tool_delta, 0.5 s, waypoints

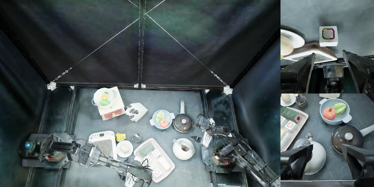R 305 1111 314, -66 70 27, 44 6 90, 59. L -82 1182 131, -56 80 21, -35 1 -94, 51. Camera 1247, 1 90 44, 100 -2 0

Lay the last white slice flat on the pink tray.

R500500500 L525499533500500501504
